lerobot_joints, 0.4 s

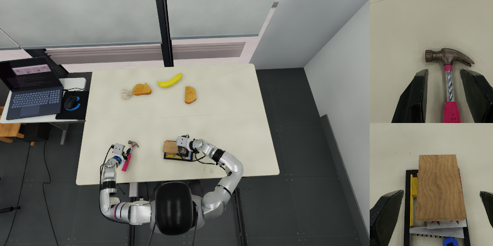R joints -66 -53 68 -1 54 28 31, 301 -11 112, 17 73 -66, 97 -23 0, 81. L joints -14 56 -8 14 -40 27 -29, 322 284 62, 72 -26 -64, -34 -94 0, 33. Camera 68 -35 1104, 35 -2 -94, -7 -100 0
{"right_j1.pos": -65.6, "right_j2.pos": -52.8, "right_j3.pos": 67.5, "right_j4.pos": -0.7, "right_j5.pos": 53.9, "right_j6.pos": 28.2, "right_j7.pos": 30.5, "right_grip.pos": 99, "left_j1.pos": -13.7, "left_j2.pos": 56.4, "left_j3.pos": -8.0, "left_j4.pos": 14.5, "left_j5.pos": -39.8, "left_j6.pos": 27.3, "left_j7.pos": -28.9, "left_grip.pos": 41}

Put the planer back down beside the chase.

{"right_j1.pos": -65.0, "right_j2.pos": -50.8, "right_j3.pos": 68.6, "right_j4.pos": 2.3, "right_j5.pos": 51.5, "right_j6.pos": 25.5, "right_j7.pos": 31.5, "right_grip.pos": 100, "left_j1.pos": -13.8, "left_j2.pos": 56.4, "left_j3.pos": -7.9, "left_j4.pos": 14.7, "left_j5.pos": -39.9, "left_j6.pos": 27.3, "left_j7.pos": -29.0, "left_grip.pos": 41}
